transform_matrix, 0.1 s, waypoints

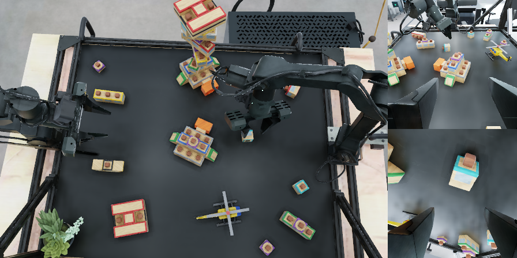R 30 -178 81, -49 2 -87, 32 -92 -21, 56. L -1 235 202, -2 -94 -33, -100 1 1, 57. Camera -223 -13 959, 28 2 -96, 5 -100 0
right matrix: 0.811 0.322 -0.489 0.030 0.382 -0.924 0.025 -0.178 -0.444 -0.207 -0.872 0.081; gripper: 0.056
left matrix: 0.006 -1.000 -0.015 -0.001 -0.331 0.012 -0.944 0.235 0.944 0.010 -0.331 0.202; gripper: 0.057

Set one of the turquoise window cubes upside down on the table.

right matrix: 0.789 0.196 -0.583 0.037 0.217 -0.976 -0.035 -0.170 -0.575 -0.099 -0.812 0.063; gripper: 0.057
left matrix: 0.007 -1.000 -0.011 -0.001 -0.328 0.008 -0.945 0.235 0.945 0.011 -0.328 0.202; gripper: 0.058
